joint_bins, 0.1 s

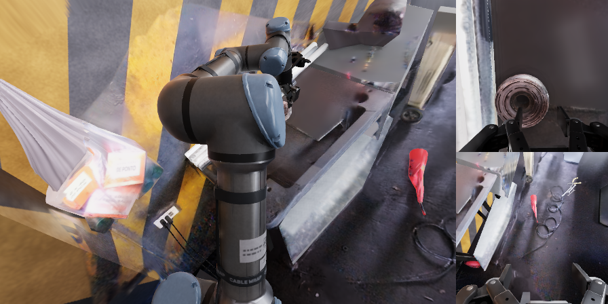R joints -72 -54 -113 -77 81 15, 376 -311 396, 46 -2 -89, 1 -100 3, 88. L joints -74 -131 -68 -71 90 31, 756 326 78, -1 -1 -100, -26 -97 1, 55. Camera 72 8 736, 44 48 -76, 49 -84 -24

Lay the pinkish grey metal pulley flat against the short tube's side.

128 128 128 128 128 128 255 128 129 134 120 128 128 254
